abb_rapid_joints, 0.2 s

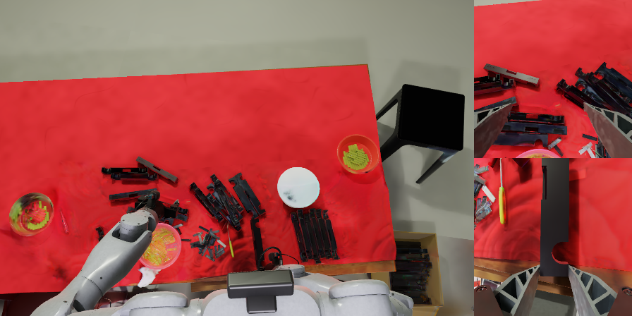R joints -96 -58 22 -82 73 8 -26, 136 -47 41, 22 31 -92, 6 -95 -31, 29. L joints 96 -26 -54 -100 -63 19 11, 375 281 223, 58 -19 -79, -27 -96 4, 83. Camera 49 30 1524, 34 0 -94, -6 -100 -1
T_ROB_R: MoveAbsJ [-95.6,-57.7,22.1,-81.5,73.0,8.3,-26.4], vmax, fine, tool0;
T_ROB_R: g_MoveTo 28.6;
T_ROB_L: MoveAbsJ [95.9,-26.2,-53.6,-99.8,-63.2,19.2,10.5], vmax, fine, tool0;
T_ROB_L: g_MoveTo 82.6;

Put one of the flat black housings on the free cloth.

T_ROB_R: MoveAbsJ [-95.3,-58.5,21.9,-80.1,72.7,8.1,-25.6], vmax, fine, tool0;
T_ROB_R: g_MoveTo 0.0;
